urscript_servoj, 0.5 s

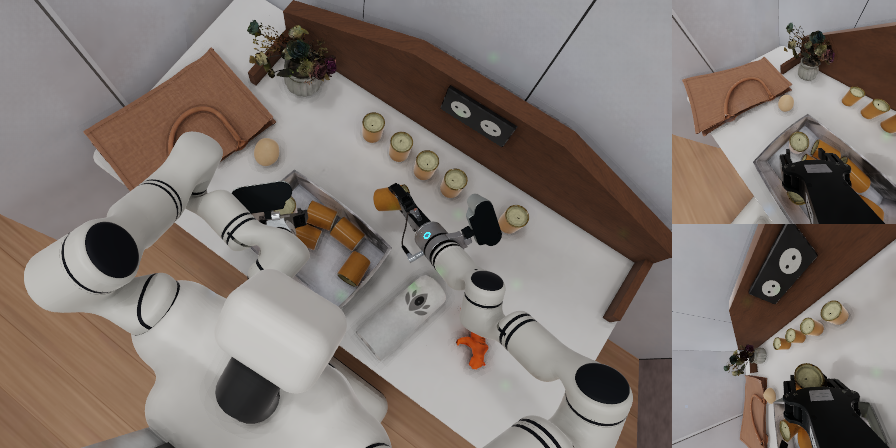R joints 61 85 13 82 8 -8 -27, 413 31 142, 38 65 -66, -17 -65 -74, 51. L joints -46 -107 152 116 -23 -120 -139, 251 207 116, 35 35 -87, 70 -71 0, 61. Camera 76 -66 1118, 22 17 -96, 59 -81 -1
servoj([1.0630, 1.4819, 0.2314, 1.4239, 0.1327, -0.1333, -0.4722]) # right
rq_move(46) # right
servoj([-0.8000, -1.8756, 2.6563, 2.0265, -0.4008, -2.0906, -2.4290]) # left
rq_move(5) # left

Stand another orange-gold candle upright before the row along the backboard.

servoj([1.3279, 1.6235, 0.0307, 1.3175, 0.1179, -0.3863, -0.4936]) # right
rq_move(103) # right
servoj([-0.8552, -1.8459, 2.6942, 2.0269, -0.4652, -2.0616, -2.5046]) # left
rq_move(0) # left
